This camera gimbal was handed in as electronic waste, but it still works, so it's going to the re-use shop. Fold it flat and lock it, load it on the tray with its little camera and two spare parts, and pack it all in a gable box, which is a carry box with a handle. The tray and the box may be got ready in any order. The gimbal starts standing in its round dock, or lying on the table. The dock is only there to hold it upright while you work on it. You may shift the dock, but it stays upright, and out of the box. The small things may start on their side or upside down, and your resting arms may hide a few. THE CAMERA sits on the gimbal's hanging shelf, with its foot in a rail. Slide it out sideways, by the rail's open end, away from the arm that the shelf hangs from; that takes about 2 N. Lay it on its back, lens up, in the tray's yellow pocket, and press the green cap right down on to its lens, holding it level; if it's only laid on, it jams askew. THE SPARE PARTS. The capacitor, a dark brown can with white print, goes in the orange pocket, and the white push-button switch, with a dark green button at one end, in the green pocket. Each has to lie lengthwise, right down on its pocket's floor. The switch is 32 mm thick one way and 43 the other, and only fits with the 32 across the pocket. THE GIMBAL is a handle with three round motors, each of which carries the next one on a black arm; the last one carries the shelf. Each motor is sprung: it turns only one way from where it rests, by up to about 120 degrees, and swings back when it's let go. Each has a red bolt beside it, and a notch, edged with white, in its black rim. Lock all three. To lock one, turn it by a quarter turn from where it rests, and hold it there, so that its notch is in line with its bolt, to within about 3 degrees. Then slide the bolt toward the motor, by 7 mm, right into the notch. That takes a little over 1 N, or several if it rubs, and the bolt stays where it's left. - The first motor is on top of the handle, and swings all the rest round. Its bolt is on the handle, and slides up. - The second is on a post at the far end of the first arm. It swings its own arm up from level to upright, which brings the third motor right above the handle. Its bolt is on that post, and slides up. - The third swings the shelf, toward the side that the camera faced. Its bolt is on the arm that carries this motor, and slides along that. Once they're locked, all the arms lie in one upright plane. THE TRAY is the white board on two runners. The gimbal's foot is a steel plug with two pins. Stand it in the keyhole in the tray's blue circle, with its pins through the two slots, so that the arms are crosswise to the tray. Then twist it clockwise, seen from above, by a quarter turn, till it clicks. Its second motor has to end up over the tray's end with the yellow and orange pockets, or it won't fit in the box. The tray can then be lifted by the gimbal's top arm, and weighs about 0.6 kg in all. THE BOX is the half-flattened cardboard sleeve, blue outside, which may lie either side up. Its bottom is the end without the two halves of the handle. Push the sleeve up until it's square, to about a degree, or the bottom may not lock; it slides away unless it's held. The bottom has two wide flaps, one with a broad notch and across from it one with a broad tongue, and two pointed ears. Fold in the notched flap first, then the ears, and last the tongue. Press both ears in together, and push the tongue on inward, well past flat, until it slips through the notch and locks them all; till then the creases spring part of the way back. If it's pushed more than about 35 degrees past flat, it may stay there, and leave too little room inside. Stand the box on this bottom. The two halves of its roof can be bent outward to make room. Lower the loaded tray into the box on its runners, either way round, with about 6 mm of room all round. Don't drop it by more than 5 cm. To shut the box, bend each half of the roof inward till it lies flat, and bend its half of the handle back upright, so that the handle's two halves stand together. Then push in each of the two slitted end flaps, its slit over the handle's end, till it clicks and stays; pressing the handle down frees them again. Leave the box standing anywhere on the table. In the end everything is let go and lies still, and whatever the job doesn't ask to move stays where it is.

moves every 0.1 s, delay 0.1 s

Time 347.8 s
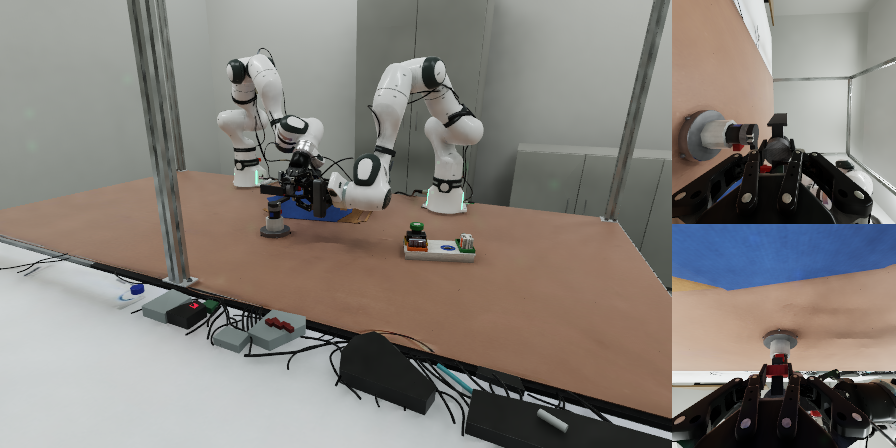C519 R456592606474567431594500465036e406477717 L458579580406500535500400500041e570486616

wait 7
L501497501498500493490
L501494501495500486490
L501491501492500479490
R501501501 L502489502489500475490
R502502502 L504488503488500474490
